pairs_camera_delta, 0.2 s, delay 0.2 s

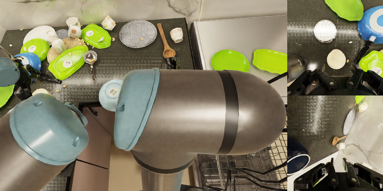R 145 -139 788, 29 -57 77, -38 -81 -45, 34. L -472 -19 794, 8 46 88, -8 -88 47, 88. Camera 794, -7 -45 -89

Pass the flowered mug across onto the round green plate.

R: position x=-103 y=+73 z=+13 rotation rx=+23.5 ry=-22.1 rz=+1.3 grip=+2 | L: position x=-13 y=+10 z=+5 rotation rx=+1.5 ry=+1.5 rz=+3.0 grip=-1
